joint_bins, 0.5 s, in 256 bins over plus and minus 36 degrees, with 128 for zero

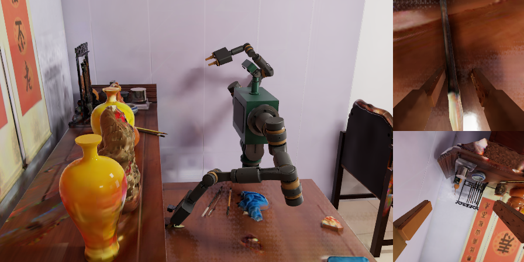R joints 145 43 101 119 126 -65 12, 188 -501 531, 94 1 -35, -13 95 -30, 72. L joints 11 10 5 -108 -73 40 -16, 496 575 16, 55 -19 -81, -34 -94 0, 31. Camera 523 1836 893, -10 -93 -34, -99 11 0

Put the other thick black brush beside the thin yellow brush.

128 128 128 128 128 128 128 255 125 131 128 132 123 132 132 68
